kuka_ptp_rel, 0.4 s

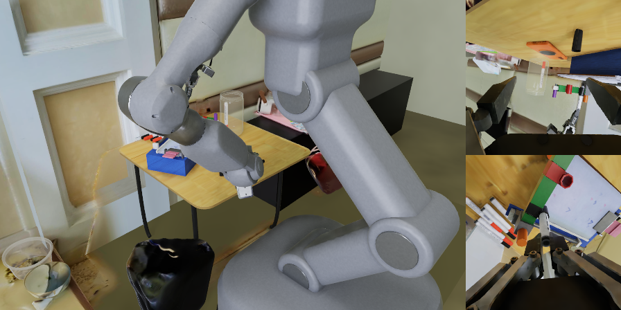R joints 35 74 -108 72 -84 30 19, 539 -16 201, 6 28 -96, -90 44 7, 12. L joints 62 -41 56 -95 152 26 29, 212 47 95, 69 -59 -42, 60 79 -13, 88. Camera -568 827 713, 62 -62 -48, -70 -71 0

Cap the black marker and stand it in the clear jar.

R: PTP_REL {A1 5.49, A2 -1.82, A3 0.61, A4 3.92, A5 0.82, A6 2.90, A7 1.18}
R: GRIP(0.0)
L: GRIP(87.9)
